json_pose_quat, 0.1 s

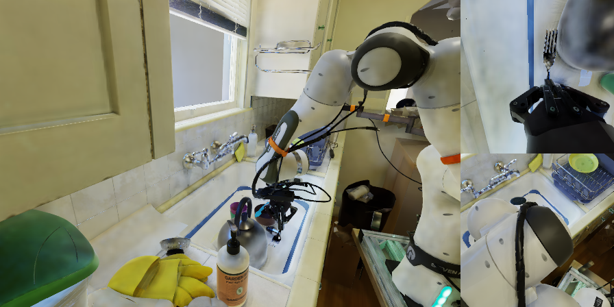R 379 -211 76, -15 15 -98, 95 -24 -18, 9. Camera 416 559 636, 21 -92 -33, -97 -24 3
{"arm": {"position": [0.379, -0.211, 0.076], "rotation": [0.105, -0.788, -0.606, 0.014], "gripper": 0.009}}

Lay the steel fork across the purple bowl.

{"arm": {"position": [0.381, -0.214, 0.105], "rotation": [0.115, -0.793, -0.597, 0.022], "gripper": 0.000}}
